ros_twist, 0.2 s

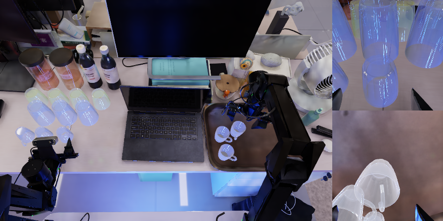R 383 -345 98, -2 1 -100, -41 -91 0, 73. L 324 351 59, 95 8 -30, 8 -100 1, 67. Camera -4 -29 847, 51 -3 -86, -1 -100 2

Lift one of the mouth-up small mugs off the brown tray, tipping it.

right_twist: {linear: {x: -0.002, y: 0.000, z: -0.002}, angular: {x: 0.00, y: 0.00, z: 0.00}}
right_gripper: {position: 0.073}
left_twist: {linear: {x: -0.001, y: -0.005, z: 0.000}, angular: {x: -0.03, y: 0.01, z: -0.01}}
left_gripper: {position: 0.068}
